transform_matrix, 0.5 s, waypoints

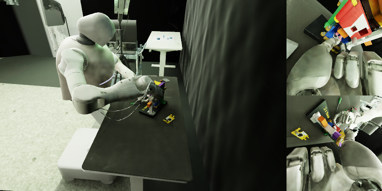R 464 -120 200, -22 54 -82, -95 6 29, 93, tips -67 -41 197, -70 -152 196, -28 -79 96, -7 -84 89, 10 -90 78. L 435 57 57, 88 -47 -7, -48 -88 -1, 8, tips -39 85 189, -39 100 189, -25 77 97, -6 79 93, 13 85 83. Camera 473 -1095 816, -6 84 -53, 100 7 0
right matrix: -0.209 -0.954 -0.217 0.464 -0.842 0.062 0.536 -0.120 -0.498 0.294 -0.816 0.200; gripper: 0.093; thumb: -0.067 -0.041 0.197; index: -0.070 -0.152 0.196; middle: -0.028 -0.079 0.096; ring: -0.007 -0.084 0.089; little: 0.010 -0.090 0.078
left matrix: 0.059 -0.476 0.877 0.435 -0.039 -0.879 -0.474 0.057 0.997 -0.006 -0.071 0.057; gripper: 0.008; thumb: -0.039 0.085 0.189; index: -0.039 0.100 0.189; middle: -0.025 0.077 0.097; ring: -0.006 0.079 0.093; little: 0.013 0.085 0.083

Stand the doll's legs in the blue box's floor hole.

right matrix: -0.208 -0.954 -0.217 0.464 -0.842 0.062 0.536 -0.120 -0.498 0.294 -0.816 0.200; gripper: 0.095; thumb: -0.067 -0.042 0.197
left matrix: 0.062 -0.478 0.876 0.435 -0.043 -0.878 -0.476 0.057 0.997 -0.008 -0.075 0.050; gripper: 0.000; middle: -0.026 0.077 0.097
